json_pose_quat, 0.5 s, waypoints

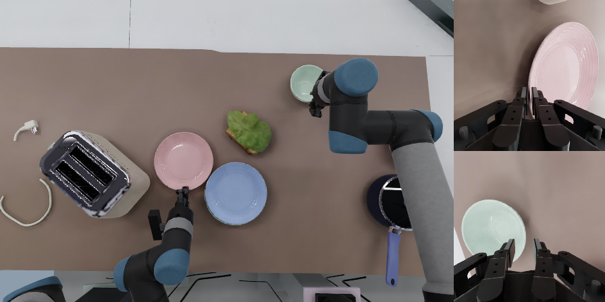R 729 -267 122, 21 -4 -98, -96 18 -21, 26. L 427 133 37, 60 5 -80, 80 6 60, 6. Camera 441 5 875, 15 -1 -99, 2 -100 1
{"right": {"position": [0.729, -0.267, 0.122], "rotation": [0.066, -0.633, 0.767, -0.083], "gripper": 0.026}, "left": {"position": [0.427, 0.133, 0.037], "rotation": [0.215, 0.645, 0.695, 0.232], "gripper": 0.006}}

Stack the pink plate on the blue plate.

{"right": {"position": [0.729, -0.268, 0.122], "rotation": [0.068, -0.635, 0.765, -0.085]}, "left": {"position": [0.435, 0.138, 0.049], "rotation": [0.215, 0.644, 0.697, 0.231], "gripper": 0.000}}
